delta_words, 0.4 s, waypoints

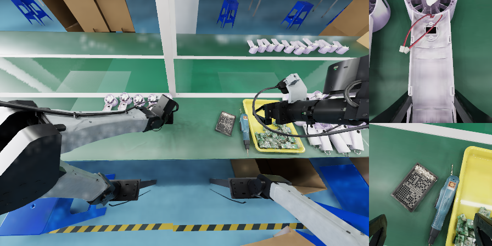R 316 318 217, -13 82 55, 97 0 23, 90. L -98 508 305, 0 80 60, 100 0 -1, 40. Camera 545, 2 89 46, 100 -2 0

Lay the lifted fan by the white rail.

R right 4 down 5 near 6 cw 2 open 1 L left 2 down 14 away 10 tipaway 2 ccw 2 tipleft 1 close 5
